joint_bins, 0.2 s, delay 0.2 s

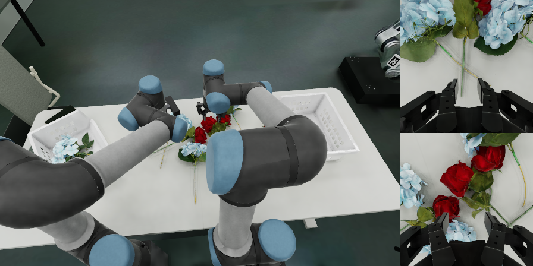R joints -180 -78 105 -118 -90 16, 536 -116 163, -1 0 -100, -27 -96 0, 54. L joints -212 -84 114 -120 -90 35, 479 110 162, 0 0 -100, -92 -39 0, 30. Camera -99 -19 976, 57 -4 -82, -9 -100 -2

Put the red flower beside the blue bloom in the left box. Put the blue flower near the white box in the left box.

116 134 130 119 128 93 161 128 131 131 122 128 127 91
